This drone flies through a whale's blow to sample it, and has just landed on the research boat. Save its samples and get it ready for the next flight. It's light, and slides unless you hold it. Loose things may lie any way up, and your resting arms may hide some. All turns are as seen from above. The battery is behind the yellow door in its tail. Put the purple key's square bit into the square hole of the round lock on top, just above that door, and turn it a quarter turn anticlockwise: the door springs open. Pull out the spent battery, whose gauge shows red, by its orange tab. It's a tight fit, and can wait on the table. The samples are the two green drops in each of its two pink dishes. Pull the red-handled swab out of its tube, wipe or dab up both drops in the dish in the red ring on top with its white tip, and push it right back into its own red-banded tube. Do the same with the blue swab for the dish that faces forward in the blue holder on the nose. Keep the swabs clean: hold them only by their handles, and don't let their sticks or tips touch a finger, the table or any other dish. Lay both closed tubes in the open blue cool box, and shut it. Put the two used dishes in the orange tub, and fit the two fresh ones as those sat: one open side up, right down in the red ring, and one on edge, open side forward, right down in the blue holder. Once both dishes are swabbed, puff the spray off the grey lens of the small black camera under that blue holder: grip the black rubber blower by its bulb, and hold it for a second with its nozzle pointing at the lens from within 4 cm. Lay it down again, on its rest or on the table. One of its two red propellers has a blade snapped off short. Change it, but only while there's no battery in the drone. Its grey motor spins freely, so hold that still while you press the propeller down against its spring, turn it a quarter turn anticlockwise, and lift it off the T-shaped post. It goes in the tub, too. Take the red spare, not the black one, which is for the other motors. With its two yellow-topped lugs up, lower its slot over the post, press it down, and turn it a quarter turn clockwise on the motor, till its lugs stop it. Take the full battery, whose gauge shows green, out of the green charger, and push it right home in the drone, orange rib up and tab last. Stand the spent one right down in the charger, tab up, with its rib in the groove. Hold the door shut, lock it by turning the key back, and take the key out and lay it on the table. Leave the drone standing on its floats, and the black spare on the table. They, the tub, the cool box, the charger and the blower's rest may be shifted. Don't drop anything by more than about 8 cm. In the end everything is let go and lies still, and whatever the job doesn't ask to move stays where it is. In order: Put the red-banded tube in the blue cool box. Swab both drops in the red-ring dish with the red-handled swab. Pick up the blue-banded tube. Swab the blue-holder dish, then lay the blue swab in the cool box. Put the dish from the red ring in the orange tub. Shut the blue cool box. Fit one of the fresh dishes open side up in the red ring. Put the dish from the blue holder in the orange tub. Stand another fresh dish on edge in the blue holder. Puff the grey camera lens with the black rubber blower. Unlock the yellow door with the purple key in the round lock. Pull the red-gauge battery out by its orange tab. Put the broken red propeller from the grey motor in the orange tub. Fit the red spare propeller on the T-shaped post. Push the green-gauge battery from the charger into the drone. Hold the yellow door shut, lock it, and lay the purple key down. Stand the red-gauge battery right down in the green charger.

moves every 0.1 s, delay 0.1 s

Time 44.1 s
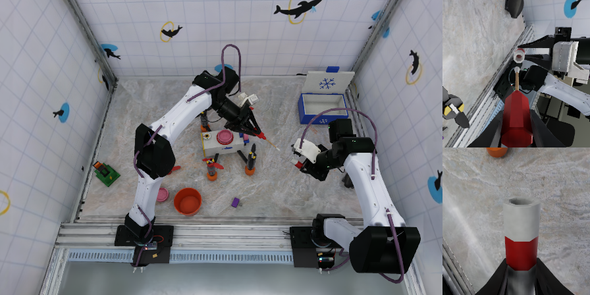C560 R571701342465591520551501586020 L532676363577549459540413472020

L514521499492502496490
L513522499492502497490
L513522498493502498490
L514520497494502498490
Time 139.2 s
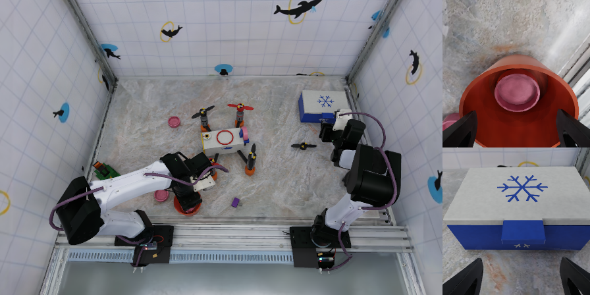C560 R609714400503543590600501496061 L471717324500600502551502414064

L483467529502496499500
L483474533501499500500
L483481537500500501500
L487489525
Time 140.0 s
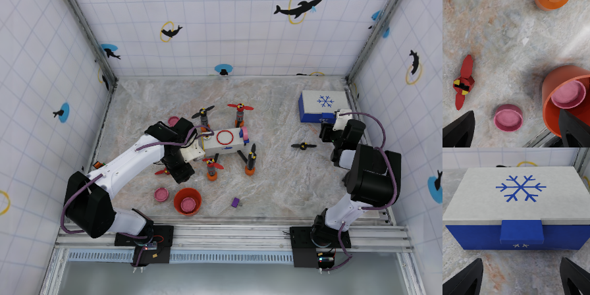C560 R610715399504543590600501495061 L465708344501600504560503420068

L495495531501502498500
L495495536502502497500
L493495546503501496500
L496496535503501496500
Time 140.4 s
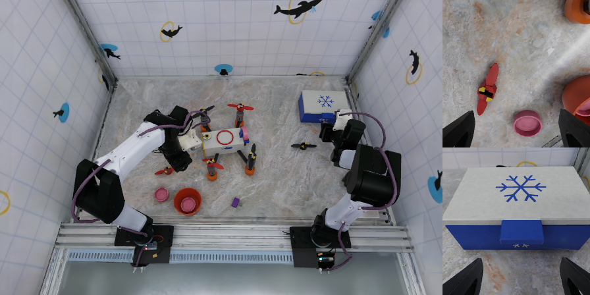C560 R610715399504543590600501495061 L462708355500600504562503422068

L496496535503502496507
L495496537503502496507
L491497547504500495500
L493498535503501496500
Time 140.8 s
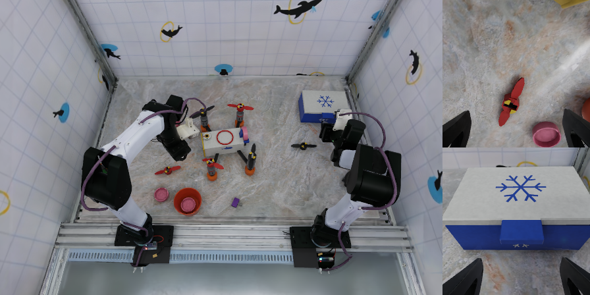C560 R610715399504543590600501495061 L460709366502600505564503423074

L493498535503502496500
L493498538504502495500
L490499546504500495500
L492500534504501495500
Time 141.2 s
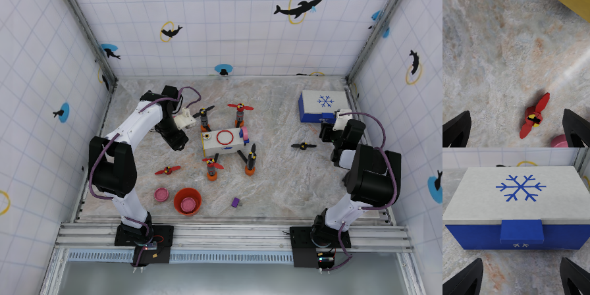C560 R610715399504544590600501495061 L456710379504600507566503425074

L492500534504501495507
L491500537504501495507
L488502546505500494500
L490502534504501495500
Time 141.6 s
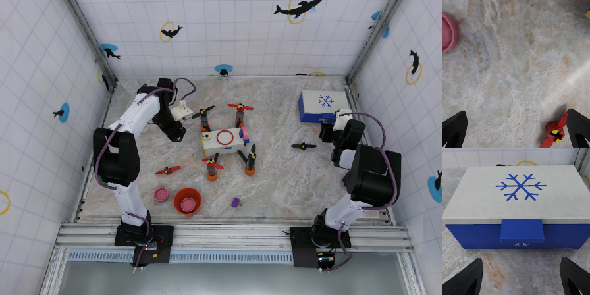C560 R610715399504544590600501495061 L453711389506599510568503427080

L490502533504501495500
L491501537505502495500
L488502544505501494500
L489503533503501495500
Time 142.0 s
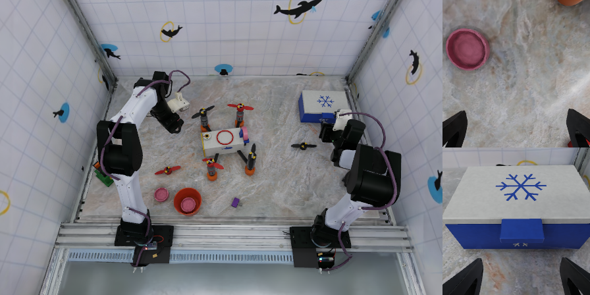C560 R610715399504544590600501495061 L451713398509599513569503428080

L491504527503501495500
L494503523503502495500
L494504524503501495500
L493504522503501496500
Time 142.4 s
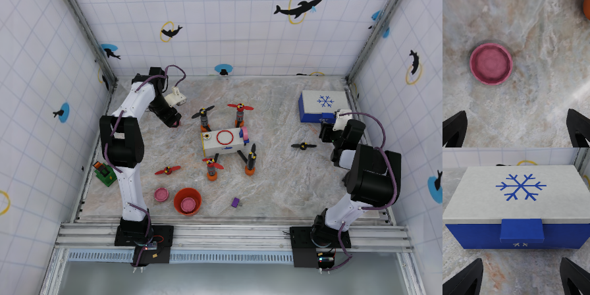C560 R610715399504544590600501495061 L448716407512598515571502429080

L494504519503501496500
L495501517503502496500
L496500516504502496500
L495500516504501496500
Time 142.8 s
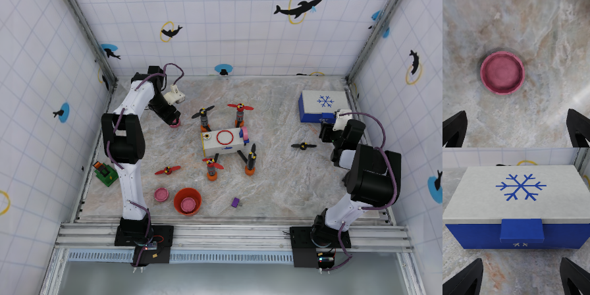C560 R610715399504544590600501495061 L447717410513598515571502430080

L495501515503501496500
L494502516503501497500
L495501514503502497500
L496499510502502497500
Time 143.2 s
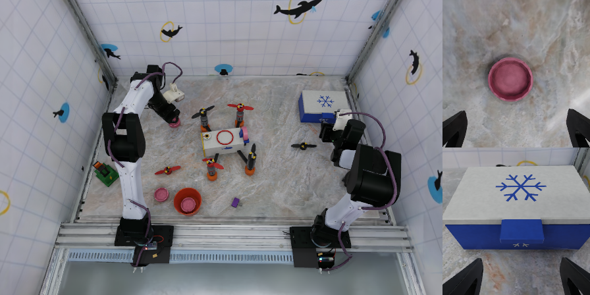C560 R610715399504544590600501495061 L446718413514598516572501431080

L497498508502502497500
L497497508503502498500
L497499506502502498500
L496499506502502498500
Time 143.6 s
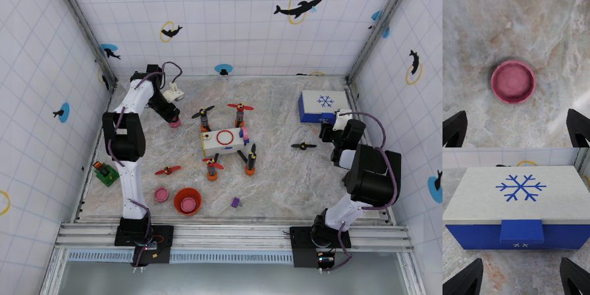C560 R610715399504544590600501495061 L446718413514598517572501430080

L497499505
L498499504
L500499503
L501499502
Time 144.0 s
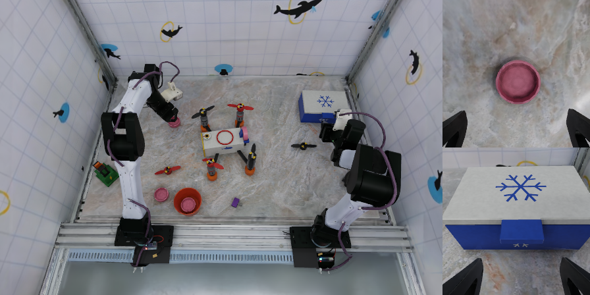C560 R610715399504544590600501495061 L445718415516597518571501429080

hold
hold
hold
L502511503
L504521507502500500500
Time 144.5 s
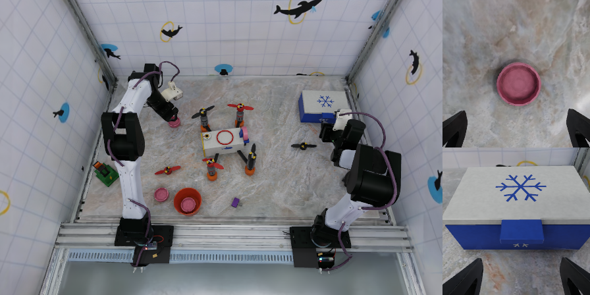C560 R610715399504544590600501495061 L445718415517597518571501429080

L504521506
L505525501
L505524499499501501500
L505525497
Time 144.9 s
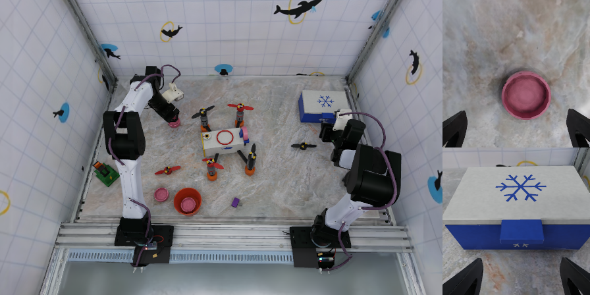C560 R610715399504544590600501495061 L445723418517596521571503429080

L505520496
L505519495
L506516495497500500500
L506517495497500500500
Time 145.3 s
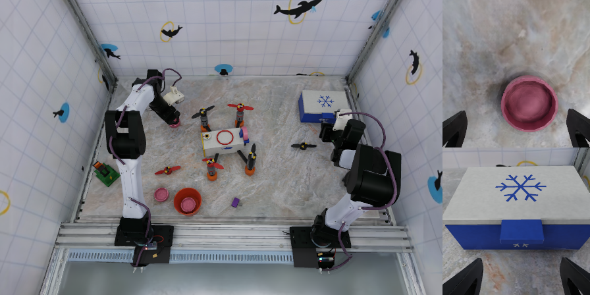C560 R610715399504544590600501495061 L445727418517596521571503429080

L506518494496500501500
L507516494497500500500
L507515492497500500500
L507514491496500500500
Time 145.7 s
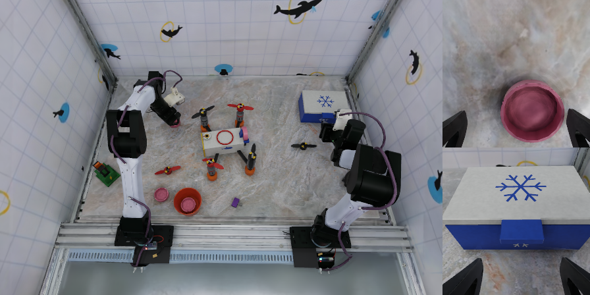C560 R610715399504544590600501495061 L445730419517596521571503429080

L507513490496500500500
L507511491496500500500
L507509491497500500500
L507509491497500500500
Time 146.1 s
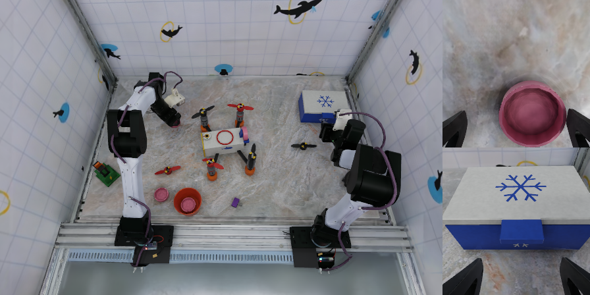C560 R610715399504544590600501495061 L445731419517597520571503429080

L507509491496500500500
L507508491497500500500
L505506493497500500500
L503505494
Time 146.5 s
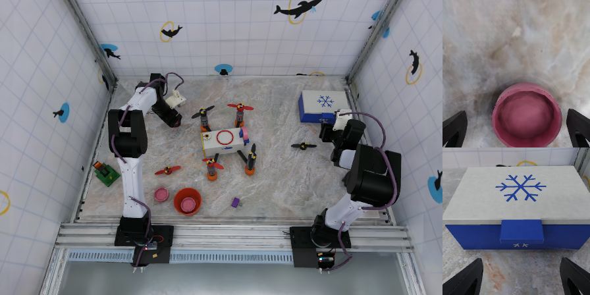C560 R610715399504544590600501495061 L447733417517597519570502428080

hold
hold
hold
hold
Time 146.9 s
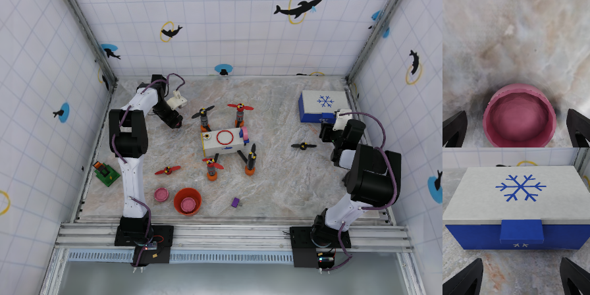C560 R610715399504544590600501495061 L447733417517597518570501429080

hold
hold
L499500499500500501460
L499500500500500501460
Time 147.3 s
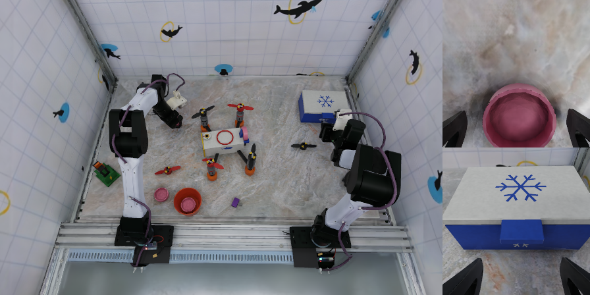C560 R610715399504544590600501495061 L447733417517597518570501429071

L499499500500500501460
L499499500500500501460
L499499501500500500460
L499499501500500500460
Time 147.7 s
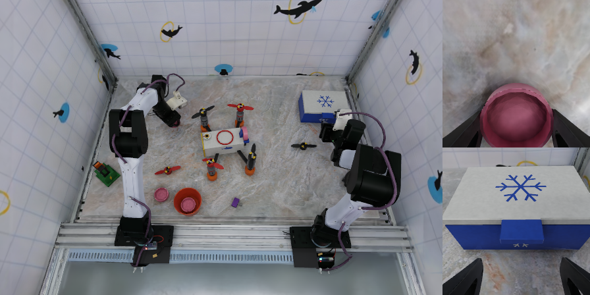C560 R610715399504544590600501495061 L447733417517597518570501429053

hold
hold
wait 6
L499486501
L499474501
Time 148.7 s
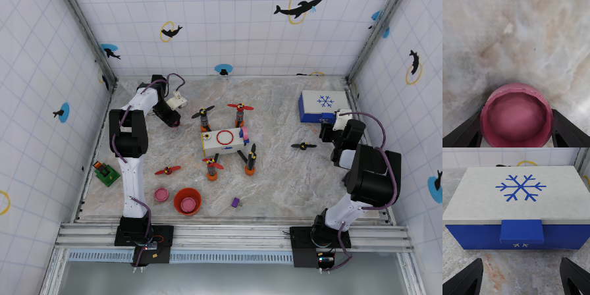C560 R610715399504544590600501495061 L447733417517597517570500429053

L503455497502501500490
L506443491
L511432481502501499490
L517416476505502499490
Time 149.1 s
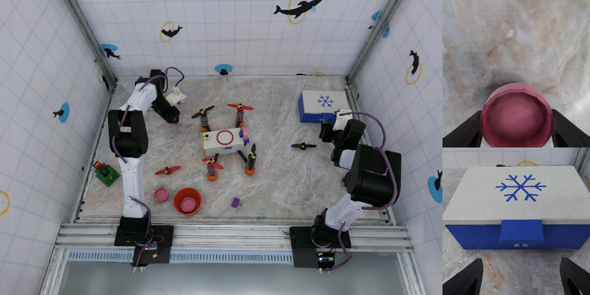C560 R610715399504544590600501495061 L448726416517597515570499429053

L516427481506502499490
L518427479507501499490
L517431475505501499490
L527434466504501499490
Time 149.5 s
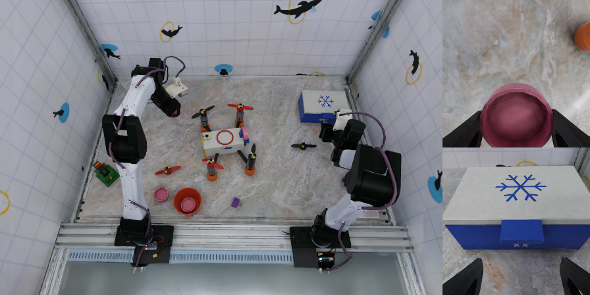C560 R610715399504544590600501495061 L453707411518597518568501427053

L537432462505501499490
L542446462505501499490
L541460466504500499490
L536474471503499500490
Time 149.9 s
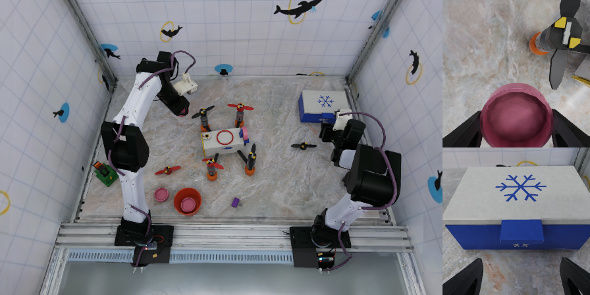C560 R610715399504544590600501495061 L467692401520596519565502424053

L521484479
L521490479501498501490
L524491479
L531491476502499501490
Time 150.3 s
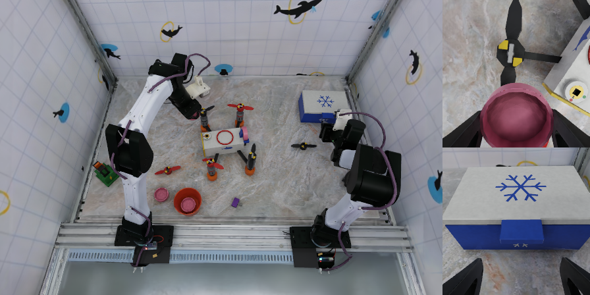C560 R610715399504544590600501495061 L476693395519597516564500423053

L525488481504499500490
L525489484505499499490
L525492484505498499490
L532495485505499499490
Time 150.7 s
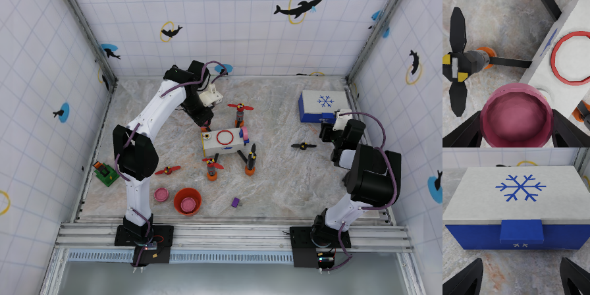C560 R610715399504544590600501495061 L486695388517598513563499422053

L527491490506499498490
L528495491506499498490
L526501493506498498490
L527505493505498499490
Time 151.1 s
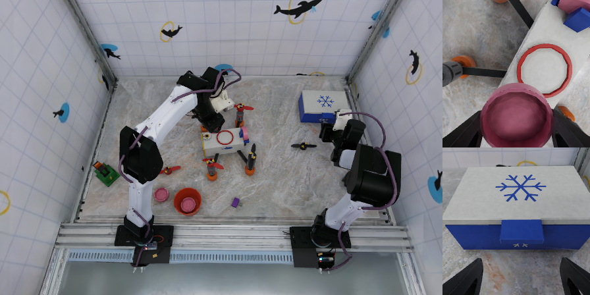C560 R610715399504544590600501495061 L495697383517598513561499421053

L528505493505499498490
L520507498505499498490
L512513502504498499490
L507514504503498499490
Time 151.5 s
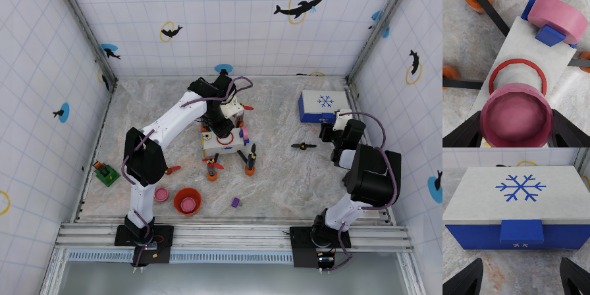C560 R610715399504544590600501495061 L502699379518598512560499420053

L507512505504499499490
L507511505504499499490
L506511504503500499490
L505511504503499499490
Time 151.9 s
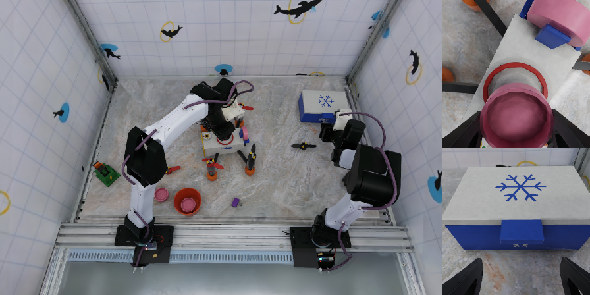C560 R610715399504544590600501495061 L503702379518598513561499420053

L504512504503499499490
L503513504503499500490
L504509504503500500490
L504505505504500499490
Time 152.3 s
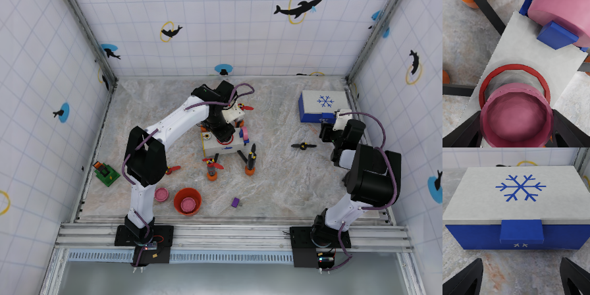C560 R610715399504544590600501495061 L503705380518598513561499421053

L504504504504500499490
L503503503503500499490
L503502503503500500490
L503501503503500500490
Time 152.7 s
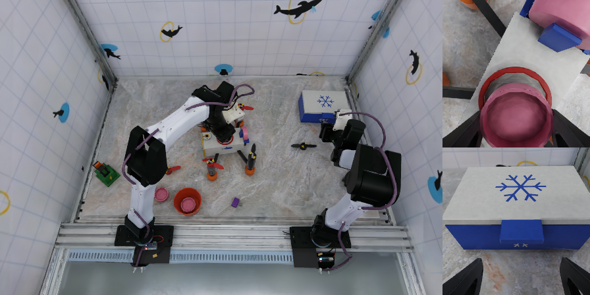C560 R610715399504544590600501495061 L503706380518597513561499421053

L502501502
L501501502
L500499501
L500497501
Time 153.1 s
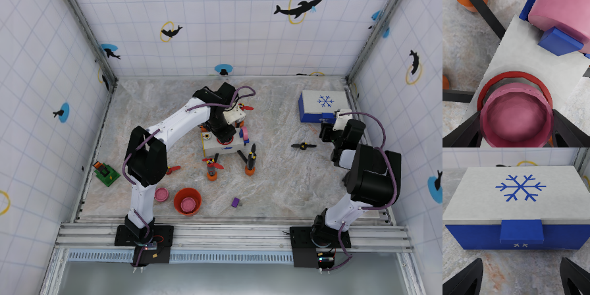C560 R610715399504544590600501495061 L504707380518597515560501420053

L500498500
L500498500
L500498499
L500498499
L500498499
L500498499
L500498499
L500499500
L500501501
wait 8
L500502500
L499503500
L500504500
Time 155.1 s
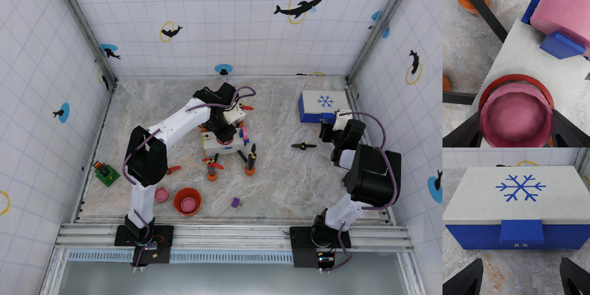C560 R610715399504544590600501495061 L504707381518597515561501421053

L500504501
L500503501
L500504501
L500503501
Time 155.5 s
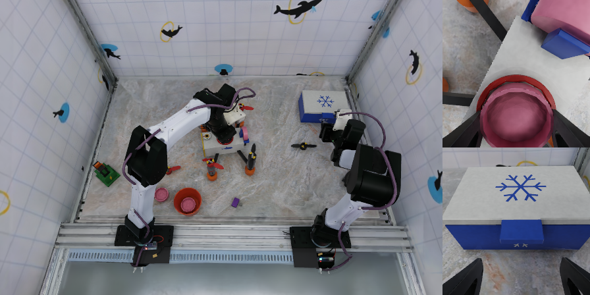C560 R610715399504544590600501495061 L504708381518597515561501421053

L500503500
L499503500
L499503500
L499502500
L499503500
L499502500
L499502500
L499502500
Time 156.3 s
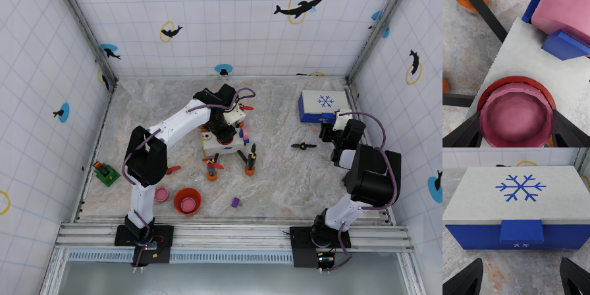C560 R610715399504544590600501495061 L504708381518597516561501421053

L500502500
L500502500
L500502500
L500502500
L500502500
L500502500
L500501500500500500516
L500500500500500500516
L500500500500500500514
hold
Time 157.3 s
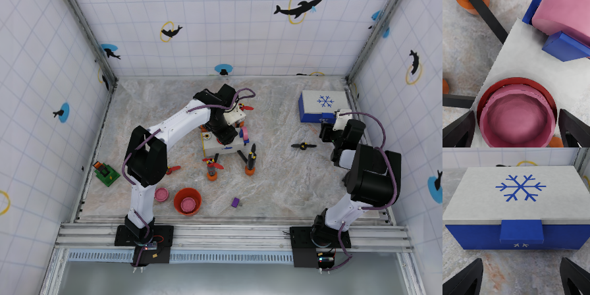C560 R610715399504544590600501495061 L504709381518597516561501421067

L498486499
L497474497
L495463496
L495454495
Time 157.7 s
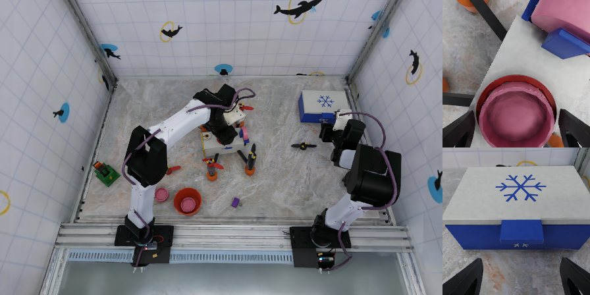C560 R610715399504544590600501495061 L504706381518597516561501421067

L497461495502505494500
L499470495504510490500
L503476496505514485500
L509475499508517481500
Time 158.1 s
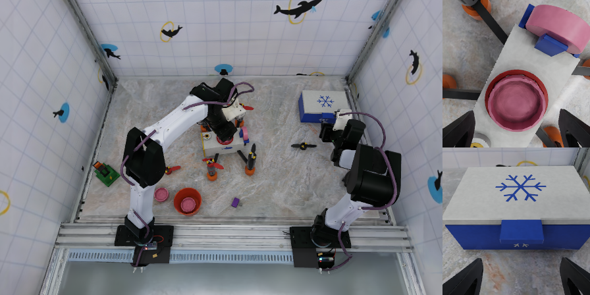C560 R610715399504544590600501495061 L504702380521596515558500419067

L517473504511519477500
L521473506512520475500
L523472507513520474500
L523470507514520474500
